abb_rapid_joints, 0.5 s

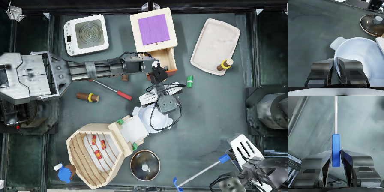R joints 32 -23 40 -1 61 2, -138 -249 151, -9 16 -98, 85 52 1, 14. L joints 17 39 -8 -54 66 109, -5 -57 47, -70 -26 -66, -38 93 3, 2. Camera -1 5 702, 9 3 -100, 0 -100 -3
T_ROB_R: MoveAbsJ [32.3,-22.9,40.1,-1.3,61.5,2.1], vmax, fine, tool0;
T_ROB_R: g_MoveTo 14.5;
T_ROB_L: MoveAbsJ [17.1,38.8,-8.0,-53.9,66.1,109.3], vmax, fine, tool0;
T_ROB_L: g_MoveTo 2.1;

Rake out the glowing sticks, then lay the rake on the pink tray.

T_ROB_R: g_MoveTo 0.0;
T_ROB_L: MoveAbsJ [16.4,38.5,-6.8,-53.8,65.9,110.1], vmax, fine, tool0;
T_ROB_L: g_MoveTo 26.1;
